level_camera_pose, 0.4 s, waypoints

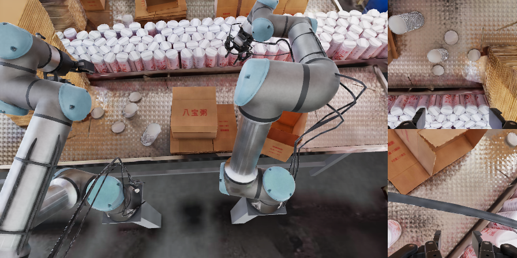R 165 820 816, -34 94 -2, -74 -25 62, 48. L -413 597 542, -4 87 49, -100 -1 -5, 88. Camera 1020, -2 88 47, 100 2 0
R541705454466594498426475562048 L397649386496587549400499495088

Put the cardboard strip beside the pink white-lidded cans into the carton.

R499693451486599502401486508048
